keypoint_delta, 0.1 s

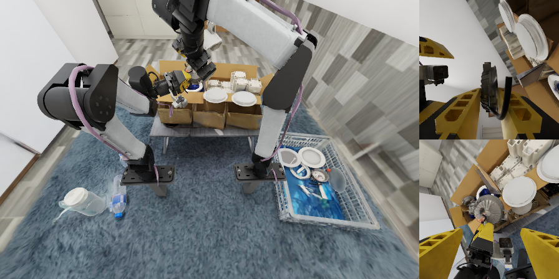R -49 234 520, -5 78 63, 69 48 -54, 94. L -83 303 548, 89 -12 43, -12 86 50, 25. Camera 799, 1 79 61, 100 -2 0

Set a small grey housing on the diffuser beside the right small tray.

R492507505504492508510497504 L501484504513476469506522491
